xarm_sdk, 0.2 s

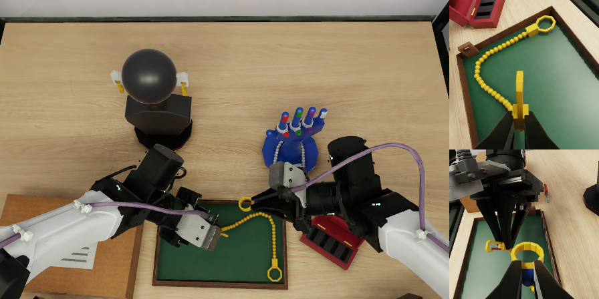R 218 -72 143, 6 91 -40, 99 -11 -11, 10. L 187 13 72, -17 -74 -65, -88 41 -24, 10. Camera 6 -1 871, 40 -1 -92, -1 -100 1
right.set_servo_cartesian([217.6, -72.3, 142.6, -165.0, -65.3, 70.0])
right.set_gripper_position(95)
left.set_servo_cartesian([186.5, 13.4, 72.4, -159.7, -45.8, -130.0])
left.set_gripper_position(93)

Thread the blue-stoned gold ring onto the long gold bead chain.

right.set_servo_cartesian([220.2, -43.5, 172.9, -172.9, -81.6, 84.2])
right.set_gripper_position(0)
left.set_servo_cartesian([202.8, 5.9, 103.6, -155.5, -60.0, -126.0])
left.set_gripper_position(0)
